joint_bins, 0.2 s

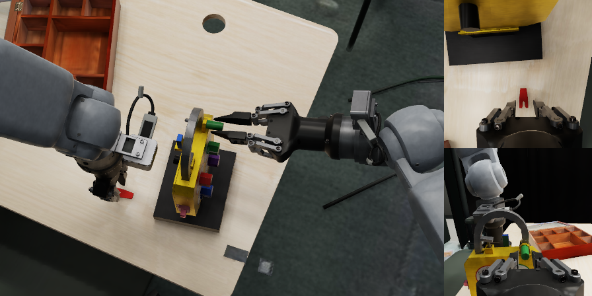R joints -8 70 -37 69 44 -4 -62, 457 190 192, -20 95 -23, 98 19 -5, 23. L joints 119 48 -35 -109 -60 20 15, 341 337 18, -1 0 -100, -99 -16 1, 30. Camera 108 33 1015, 35 15 -92, 40 -92 0

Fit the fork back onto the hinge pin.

128 128 128 128 128 128 128 66 130 128 127 129 128 128 127 89
